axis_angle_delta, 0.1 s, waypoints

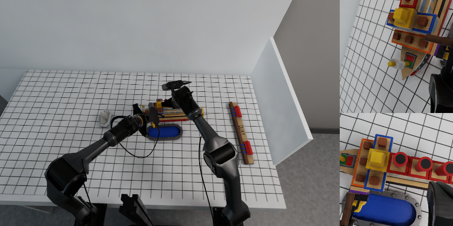R 474 -53 188, 49 13 -86, 26 -97 0, 0. L 400 85 167, 63 -16 -76, -76 -33 -56, 0. Camera -101 -35 988, 54 0 -84, 3 -100 2

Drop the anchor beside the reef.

right position: 0.0 0.0 -0.1; rotation: 0.17 0.18 0.97 0.6
left position: 0.2 -1.2 -0.2; rotation: 0.43 0.56 -0.71 0.9
